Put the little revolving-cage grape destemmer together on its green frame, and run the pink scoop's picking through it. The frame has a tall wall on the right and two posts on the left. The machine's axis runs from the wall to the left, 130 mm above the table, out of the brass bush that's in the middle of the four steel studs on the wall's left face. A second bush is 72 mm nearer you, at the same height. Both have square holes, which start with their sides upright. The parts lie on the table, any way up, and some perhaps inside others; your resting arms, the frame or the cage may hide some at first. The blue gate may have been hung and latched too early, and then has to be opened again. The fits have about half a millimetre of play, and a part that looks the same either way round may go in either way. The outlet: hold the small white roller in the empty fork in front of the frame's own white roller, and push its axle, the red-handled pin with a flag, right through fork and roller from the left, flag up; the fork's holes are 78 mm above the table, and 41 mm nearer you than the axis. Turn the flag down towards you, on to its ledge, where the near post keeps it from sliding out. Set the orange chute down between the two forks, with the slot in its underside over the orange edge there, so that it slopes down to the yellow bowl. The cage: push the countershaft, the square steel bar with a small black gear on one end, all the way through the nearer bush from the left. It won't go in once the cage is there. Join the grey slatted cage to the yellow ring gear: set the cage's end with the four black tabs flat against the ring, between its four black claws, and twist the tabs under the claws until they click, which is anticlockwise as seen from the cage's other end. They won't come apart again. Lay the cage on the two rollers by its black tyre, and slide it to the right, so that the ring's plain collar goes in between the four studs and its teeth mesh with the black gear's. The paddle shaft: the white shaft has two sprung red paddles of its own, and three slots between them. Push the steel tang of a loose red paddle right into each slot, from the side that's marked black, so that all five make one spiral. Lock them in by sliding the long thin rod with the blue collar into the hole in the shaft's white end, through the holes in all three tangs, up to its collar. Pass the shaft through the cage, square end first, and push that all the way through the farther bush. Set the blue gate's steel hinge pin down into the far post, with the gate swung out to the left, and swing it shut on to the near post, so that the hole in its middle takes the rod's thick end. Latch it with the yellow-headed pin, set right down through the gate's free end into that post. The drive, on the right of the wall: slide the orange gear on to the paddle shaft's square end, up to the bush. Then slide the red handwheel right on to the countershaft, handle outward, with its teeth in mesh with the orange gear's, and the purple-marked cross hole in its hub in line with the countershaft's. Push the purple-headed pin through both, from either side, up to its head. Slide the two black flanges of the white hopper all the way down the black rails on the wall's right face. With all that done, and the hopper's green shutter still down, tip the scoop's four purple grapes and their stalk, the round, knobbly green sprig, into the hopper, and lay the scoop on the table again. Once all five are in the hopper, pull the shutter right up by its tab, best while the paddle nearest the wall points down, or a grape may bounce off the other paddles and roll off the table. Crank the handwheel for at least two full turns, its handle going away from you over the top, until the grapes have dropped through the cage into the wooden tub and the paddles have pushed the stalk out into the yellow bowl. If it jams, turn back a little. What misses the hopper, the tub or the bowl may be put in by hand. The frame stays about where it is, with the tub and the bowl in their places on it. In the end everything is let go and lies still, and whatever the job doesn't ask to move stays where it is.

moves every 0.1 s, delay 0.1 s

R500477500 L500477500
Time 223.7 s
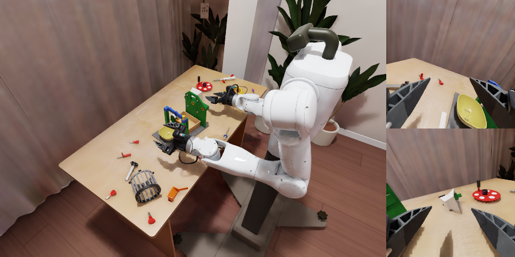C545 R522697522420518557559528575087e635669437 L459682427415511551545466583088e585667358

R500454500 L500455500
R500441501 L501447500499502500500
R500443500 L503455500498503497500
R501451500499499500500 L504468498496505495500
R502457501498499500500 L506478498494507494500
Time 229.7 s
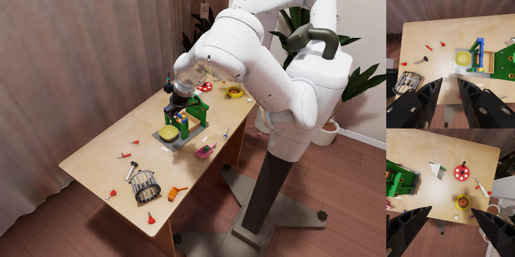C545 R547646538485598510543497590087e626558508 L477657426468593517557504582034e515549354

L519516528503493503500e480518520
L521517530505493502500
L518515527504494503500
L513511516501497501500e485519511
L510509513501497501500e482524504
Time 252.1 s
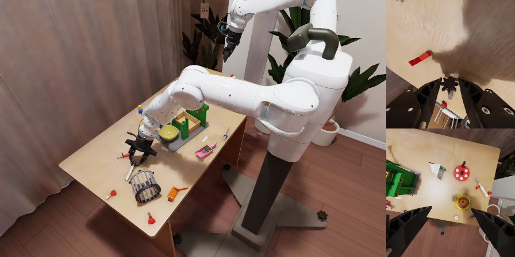C545 R547646538485598510543497590087e626558508 L428712406457586473590539480038e497595392

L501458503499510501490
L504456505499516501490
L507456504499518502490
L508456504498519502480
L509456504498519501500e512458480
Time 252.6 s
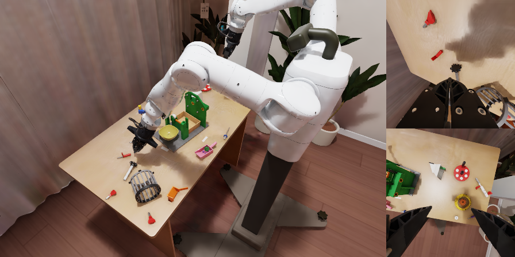C545 R547646538485598510543497590087e626558508 L431692409450585482582539457000e500576388

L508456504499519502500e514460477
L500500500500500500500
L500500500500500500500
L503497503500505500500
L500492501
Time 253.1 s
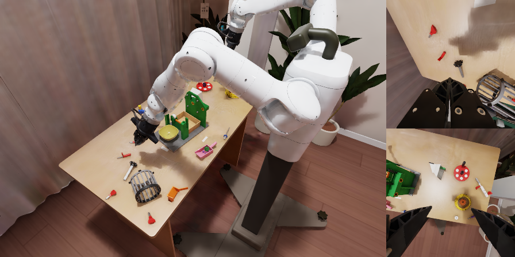C545 R547646538485598510543497590087e626558508 L433682410447584490573539443000e502567384

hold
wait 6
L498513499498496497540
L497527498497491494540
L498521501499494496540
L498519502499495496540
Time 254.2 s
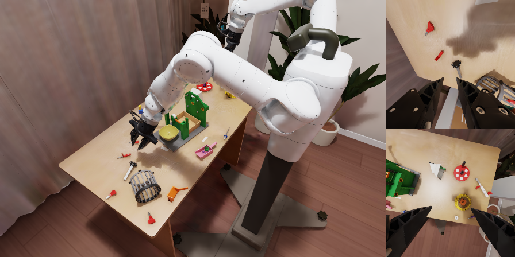C545 R547646538485598510543497590087e626558508 L432688409452586484578534448043e501571386

L497521501498493495531
L497522502498494496516
L499513502499497498500
L499510502500497498500
L499511502500497498500
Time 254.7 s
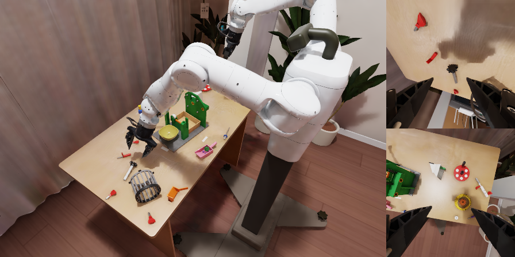C545 R547646538485598510543497590087e626558508 L431695408458588478584528454074e499579390

L499511502499497498500
L500510502499498498500
L499508503500498499500
L500508502500498498500
L500508502499498498500
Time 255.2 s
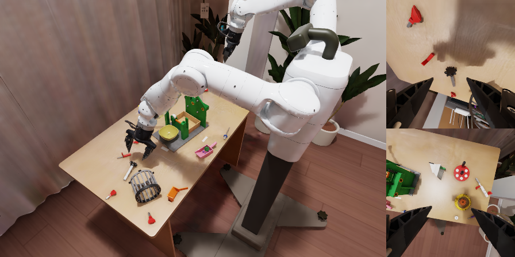C545 R547646538485598510543497590087e626558508 L431700408463589474588525459074e499585392

L499507502500498499500
L500505502
L500502502
L500501502
L501501502
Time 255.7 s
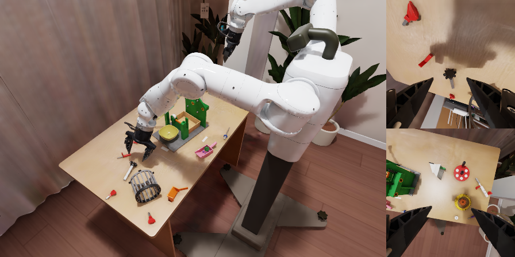C545 R547646538485598510543497590087e626558508 L430702408464589474589524460074e498588393

L501501502
L501501502
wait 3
L498507499500500499473
L495514497500500499473
L494516495499500500484
L494514494
